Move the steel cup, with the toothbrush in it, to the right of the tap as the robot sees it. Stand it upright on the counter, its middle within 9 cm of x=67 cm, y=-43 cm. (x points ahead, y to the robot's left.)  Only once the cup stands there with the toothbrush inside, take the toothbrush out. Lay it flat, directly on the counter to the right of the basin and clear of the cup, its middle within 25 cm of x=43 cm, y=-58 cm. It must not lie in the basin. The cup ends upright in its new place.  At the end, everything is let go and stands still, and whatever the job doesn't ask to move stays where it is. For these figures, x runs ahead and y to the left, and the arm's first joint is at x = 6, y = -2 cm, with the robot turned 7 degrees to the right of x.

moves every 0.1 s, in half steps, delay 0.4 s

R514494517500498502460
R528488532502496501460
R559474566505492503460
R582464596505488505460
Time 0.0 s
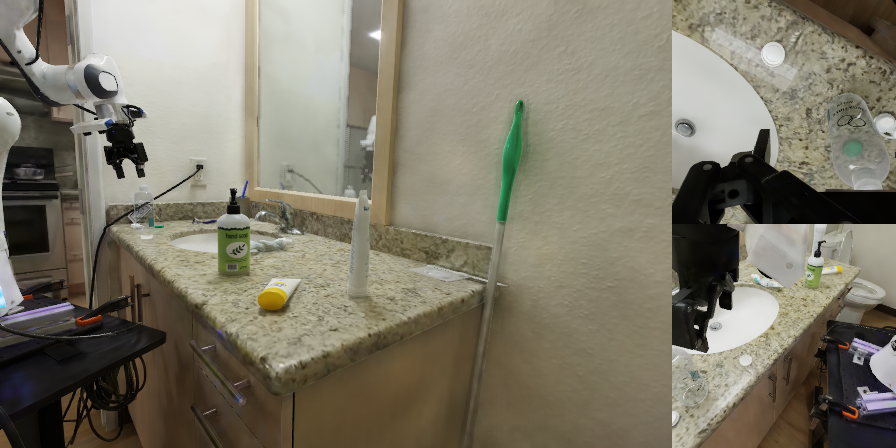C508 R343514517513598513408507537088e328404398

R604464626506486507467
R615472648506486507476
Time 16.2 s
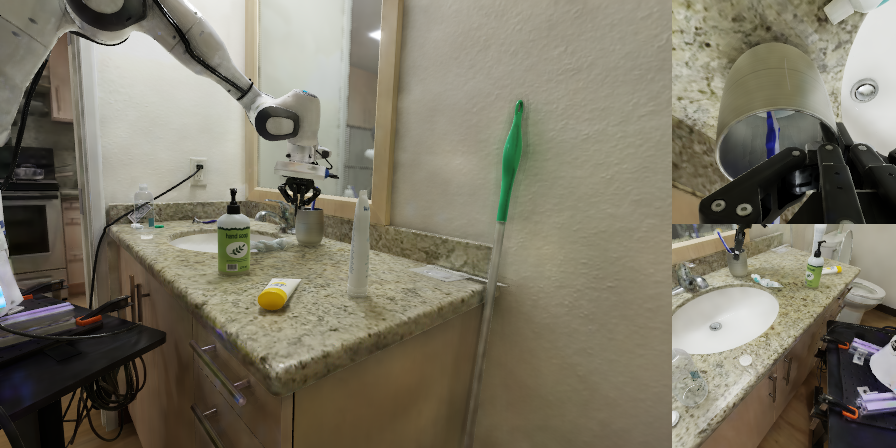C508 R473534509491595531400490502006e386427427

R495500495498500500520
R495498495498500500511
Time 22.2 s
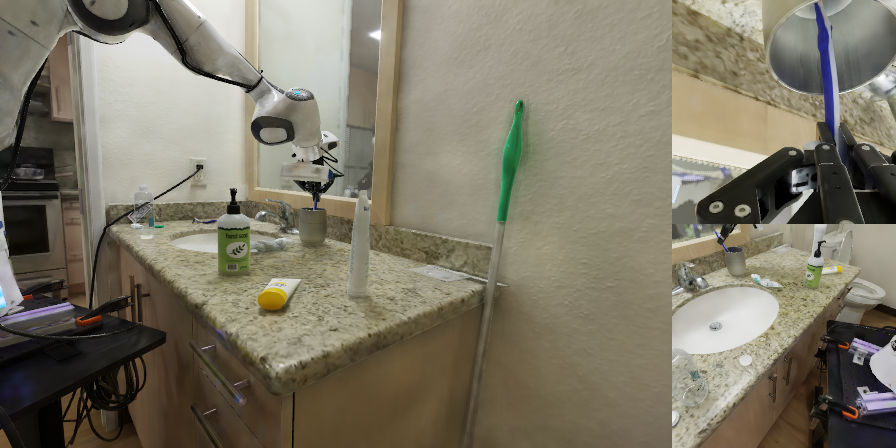C508 R487522523510578562402496521009e389428424

R497504495
R497504495
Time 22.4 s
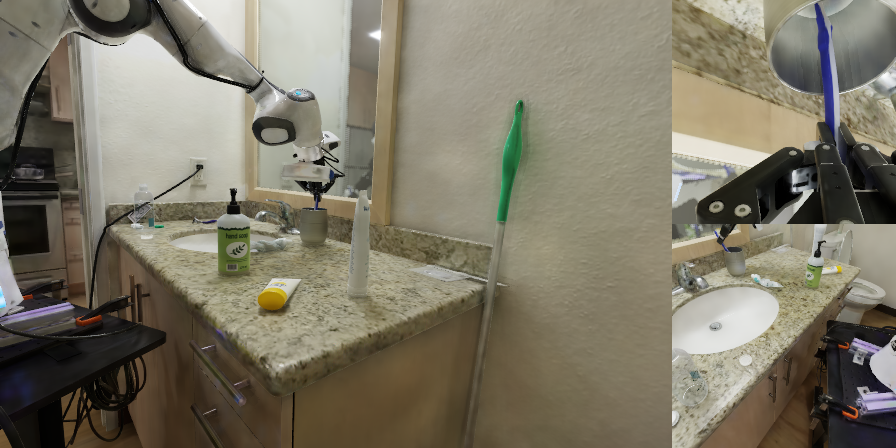C508 R488522523510578562402496521009e389428425

R497504495
R497504495
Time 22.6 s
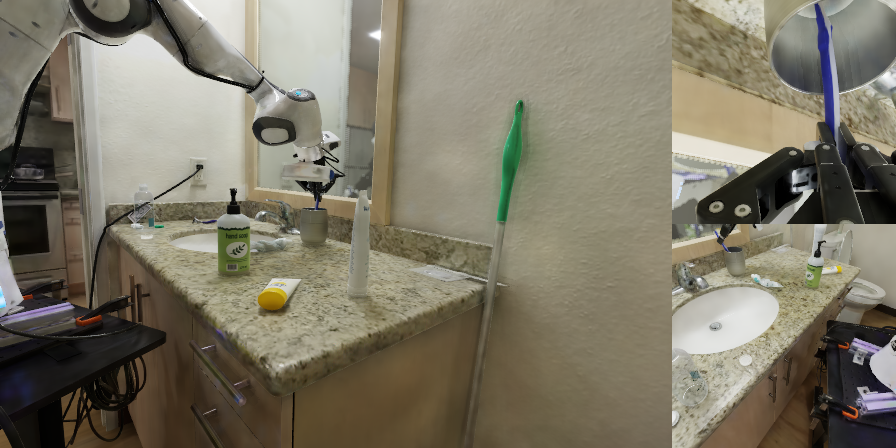C508 R488522523511578562402496521009e389428425

R497504495
R497504495
R497504495
R497504495
R498478499
R496452501
R498408509
R498366519
R496344526
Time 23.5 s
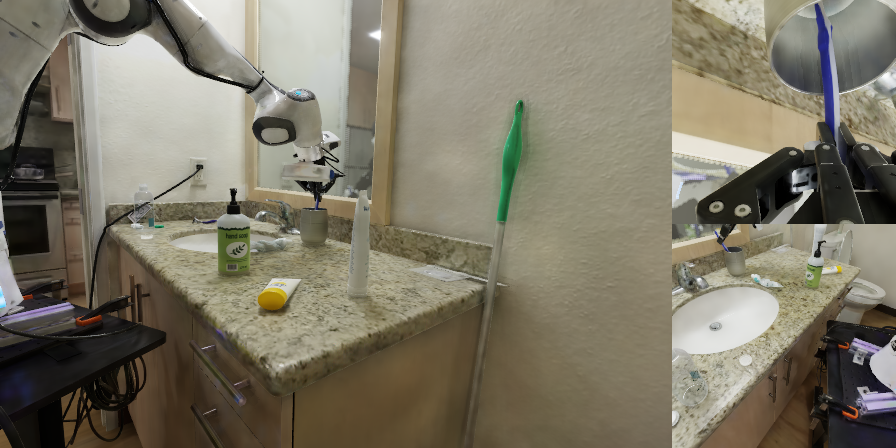C508 R488522523511578561402496521009e389428425

R494340526
R491366523
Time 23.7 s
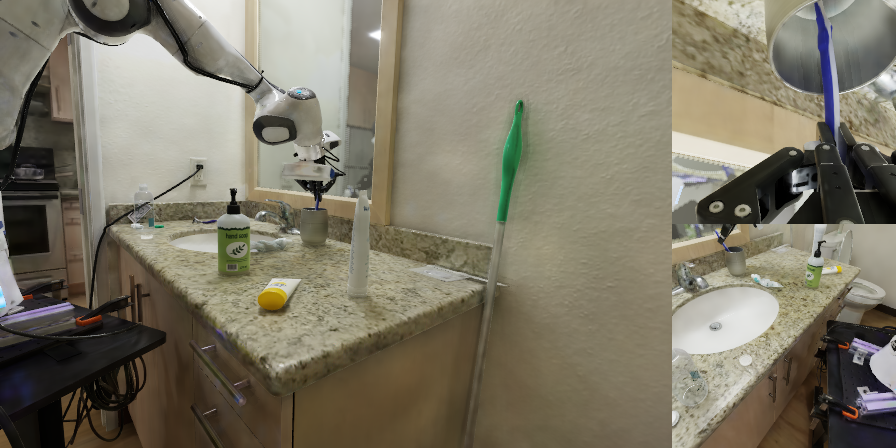C508 R488521523510579560402497521009e389428425

R492392520
R493430516
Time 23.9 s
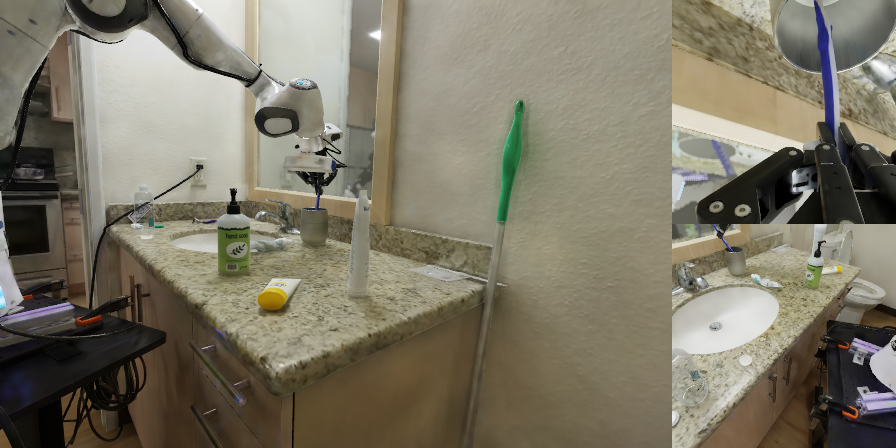C508 R489514523510580560402497522009e387426424

R495456515
R495470514
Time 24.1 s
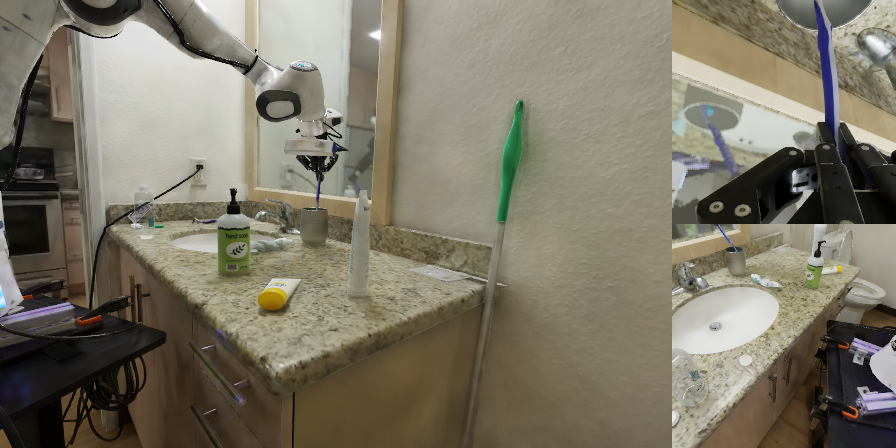C508 R489504524511579560402497522009e385424424

R495474514
R495474514
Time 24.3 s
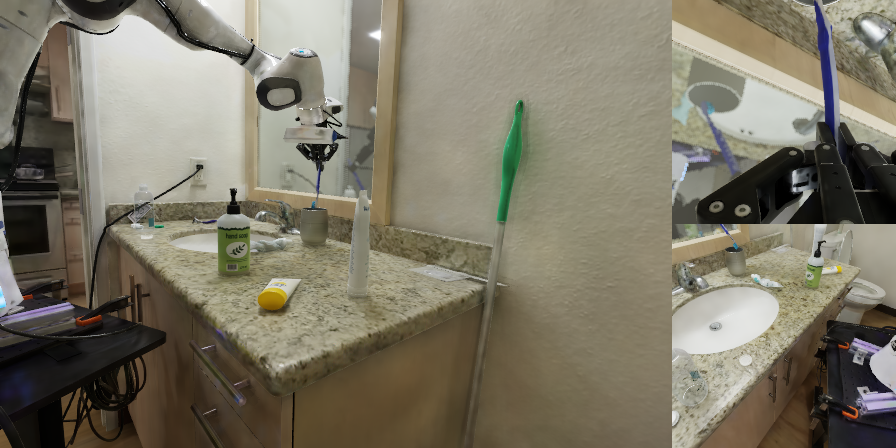C508 R489497525511579560402497522009e383423423

R495474515
R495476514
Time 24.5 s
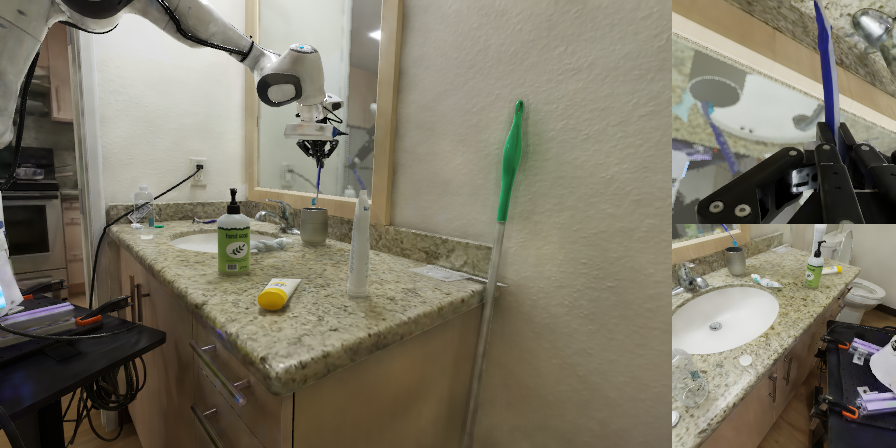C508 R489496525511580560402497522009e383422423

R494482510
R495488505
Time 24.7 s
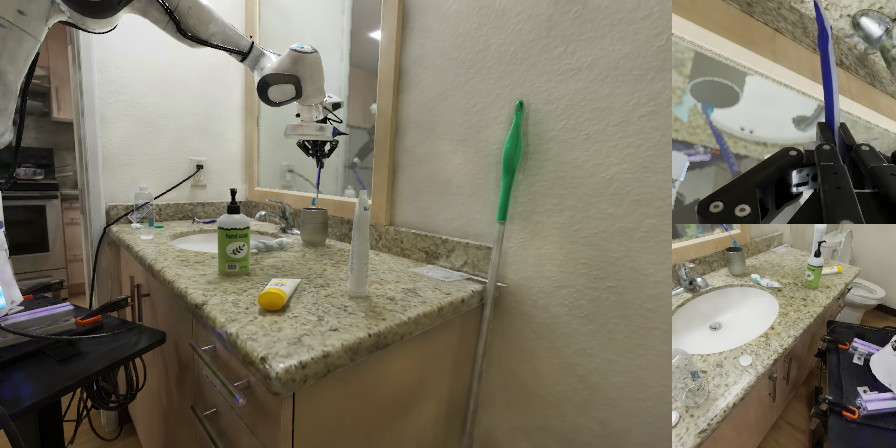C508 R489496525511580560402497522009e383422423

R497494503
R496498501
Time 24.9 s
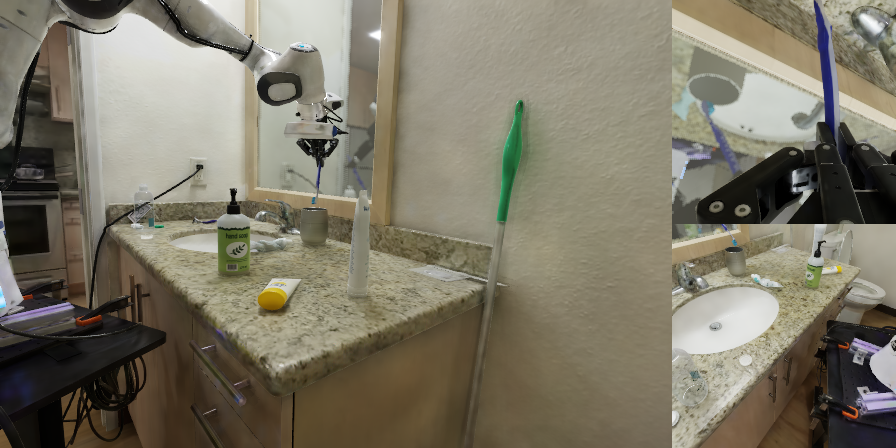C508 R489494526511579560402497522009e383422424

hold
hold
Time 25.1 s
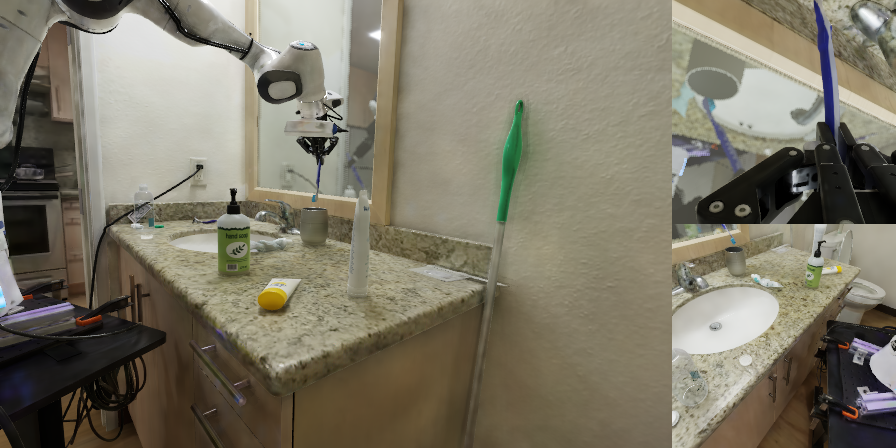C508 R489493526511579560402497521009e382422424

hold
R501508479492496500491
